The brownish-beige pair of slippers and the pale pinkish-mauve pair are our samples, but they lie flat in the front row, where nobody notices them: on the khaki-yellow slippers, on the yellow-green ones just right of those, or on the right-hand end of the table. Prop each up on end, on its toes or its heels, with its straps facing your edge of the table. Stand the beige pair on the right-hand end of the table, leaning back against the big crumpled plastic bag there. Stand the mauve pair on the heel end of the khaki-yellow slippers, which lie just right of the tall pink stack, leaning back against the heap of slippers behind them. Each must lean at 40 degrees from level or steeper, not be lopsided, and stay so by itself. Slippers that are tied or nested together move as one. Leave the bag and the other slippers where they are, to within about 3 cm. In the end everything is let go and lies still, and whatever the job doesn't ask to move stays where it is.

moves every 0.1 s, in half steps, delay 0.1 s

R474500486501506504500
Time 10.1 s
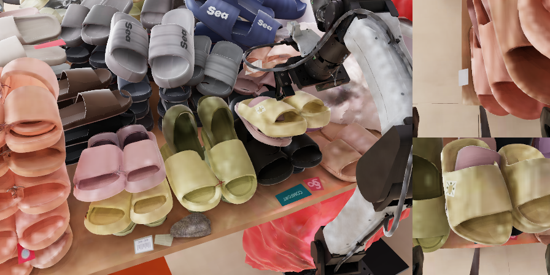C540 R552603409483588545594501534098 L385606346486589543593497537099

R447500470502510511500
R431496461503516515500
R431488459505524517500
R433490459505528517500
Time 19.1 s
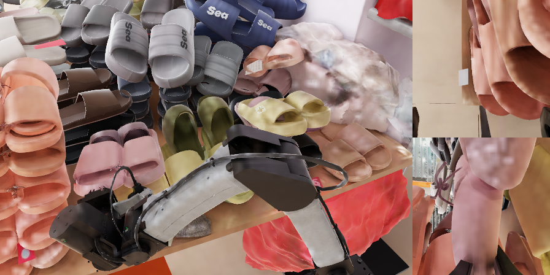C540 R446639374467519592520597487015 L385606346486589543593497537099

hold
hold
hold
hold
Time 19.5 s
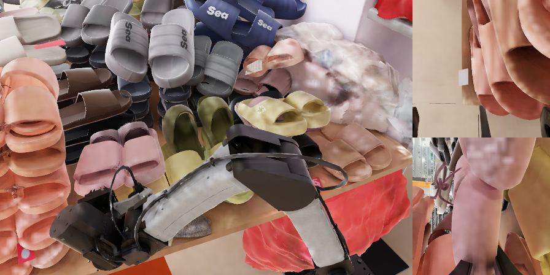C540 R446639374467519593521597487015 L385606346486589543593497537099

R508476500507500504490
R514454501513500505490
R529432500518500504490
R539410492520498502490
R540380492520496504490
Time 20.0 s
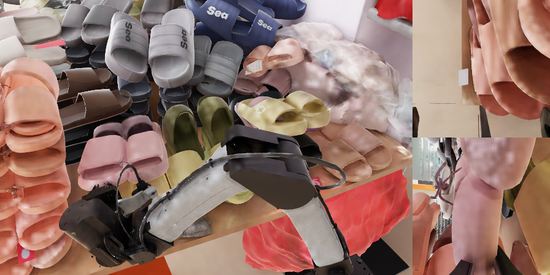C540 R448638377468513594518598492015 L385606346486589543593497537099

R546352497522498505490
R538328504520502504490
R532322511518504502490
R525360509514504503490
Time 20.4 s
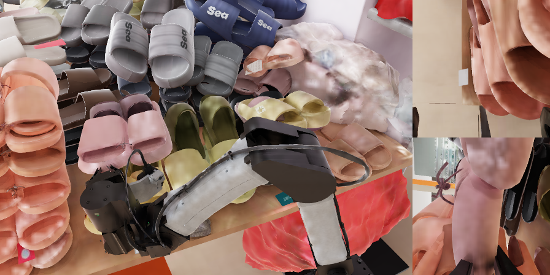C540 R451624378466505594518598501015 L385606346486589543593497537099

R515346515512502511490
R498334508511492517490
R487356495508484520490
R480356508510482522490
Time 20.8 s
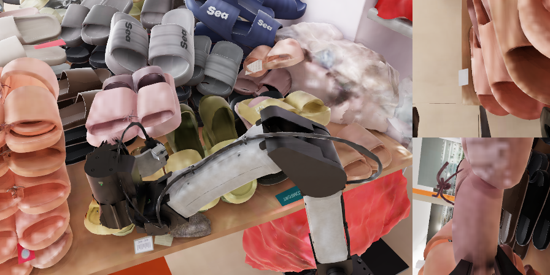C540 R455611385476501597523597505015 L385606346486589543593497537099

R473360523510480521490
R463372541510480521490
R453390549508478518490
R442414541509474516490
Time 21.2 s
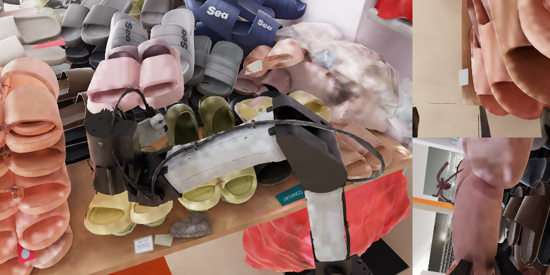C540 R456598394483497598520598506015 L385606346486589543593497537099

R429436538507470514490
R420446538508468512490
R418444542509466514490
R418446542508468518490
